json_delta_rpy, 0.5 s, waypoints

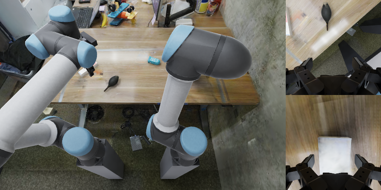R 504 -340 45, 0 0 -100, -99 16 0, 85. L 325 247 296, -3 1 -100, -67 -74 1, 85. Camera -198 -48 918, 52 2 -86, 0 -100 -2

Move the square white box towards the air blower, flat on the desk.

{"right": {"position": {"x": 0.0, "y": 0.0, "z": -23.6}, "rotation": {"roll": -0.1, "pitch": 0.0, "yaw": 0.0}}, "left": {"position": {"x": -0.1, "y": 0.0, "z": -0.1}}}
